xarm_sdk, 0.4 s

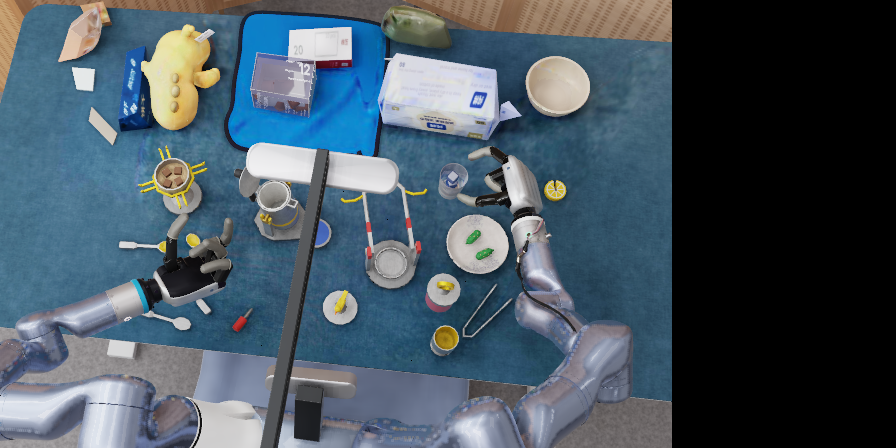R 519 -229 81, 19 95 -24, 98 -20 2, 70, tips -20 84 132, -30 147 139, -27 82 75, -44 82 67, -61 88 57. L 341 211 210, 97 5 24, 20 -76 -63, 72, tips 39 80 128, 56 145 137, 54 83 87, 90 89 99, 80 91 59. Camera -82 -48 1505, 32 3 -95, 11 -99 0
right.set_servo_cartesian([519.1, -229.0, 81.0, 176.1, -76.1, 82.5])
right.set_gripper_position(562)
right.move_thumb(-19.8, 84.1, 131.9)
right.move_index(-30.2, 146.5, 138.9)
right.move_middle(-27.0, 81.7, 74.5)
right.move_ring(-44.1, 82.4, 67.5)
right.move_little(-60.5, 87.9, 56.7)
left.set_servo_cartesian([340.5, 210.8, 210.0, -68.6, -47.8, -103.2])
left.set_gripper_position(589)
left.move_thumb(39.5, 79.6, 127.8)
left.move_index(56.0, 145.1, 136.7)
left.move_middle(54.2, 82.8, 86.7)
left.move_ring(90.1, 89.1, 99.4)
left.move_little(80.3, 90.8, 58.9)

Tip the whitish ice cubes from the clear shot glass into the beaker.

right.set_servo_cartesian([517.5, -233.3, 68.5, 177.9, -79.0, 79.0])
right.set_gripper_position(553)
right.move_thumb(-19.8, 84.6, 131.5)
right.move_index(-30.3, 146.0, 138.9)
left.set_servo_cartesian([340.4, 211.1, 209.8, -68.5, -47.8, -103.4])
left.set_gripper_position(651)
left.move_thumb(39.2, 80.3, 127.4)
left.move_index(56.2, 144.3, 136.7)
